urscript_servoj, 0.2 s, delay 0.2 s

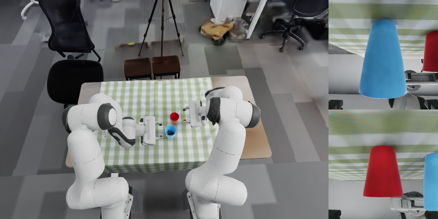R joints -18 44 4 -117 71 102 66, 506 -193 100, 3 96 -26, -100 4 2, 78. L joints 6 39 -16 -135 -94 108 37, 393 -19 113, 0 -99 -13, 100 0 -2, 78. Camera -95 -43 1261, 49 -1 -87, -4 -100 -2
servoj([-0.3132, 0.7641, 0.0667, -2.0374, 1.2463, 1.7851, 1.1565]) # right
rq_move(0) # right
servoj([0.1006, 0.6802, -0.2761, -2.3541, -1.6459, 1.8901, 0.6515]) # left
rq_move(0) # left

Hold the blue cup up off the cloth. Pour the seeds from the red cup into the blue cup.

servoj([-0.3136, 0.7738, 0.0682, -2.0304, 1.2476, 1.7833, 1.1535]) # right
servoj([0.1009, 0.6893, -0.2755, -2.3476, -1.6455, 1.8890, 0.6546]) # left
rq_move(1) # left
